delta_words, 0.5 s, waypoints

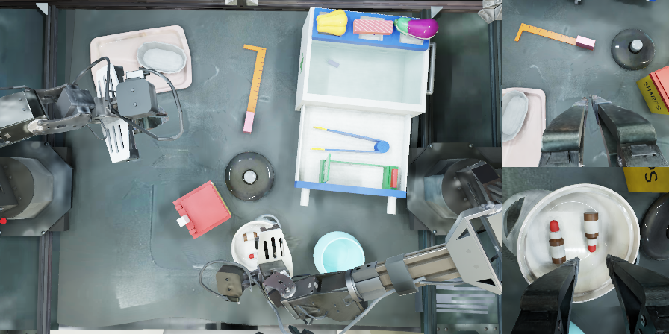R 52 805 -118, -19 95 26, -13 -29 95, 26. L -140 665 128, 63 77 12, 19 0 -98, 0. Camera 861, 3 100 6, 100 -3 0

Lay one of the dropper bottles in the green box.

R left 10 up 11 near 2 tipnear 1 ccw 1 tipleft 2 close 1 L right 0 tipaway 0
